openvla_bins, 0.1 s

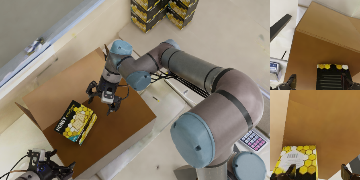R -152 79 1130, -35 75 57, 84 52 -17, 87. L -278 268 1070, 40 -24 88, -83 -49 25, 88. Camera 1574, 0 -31 -95

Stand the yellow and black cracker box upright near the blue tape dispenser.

124 126 129 128 127 126 139 127 123 129 128 128 126 137
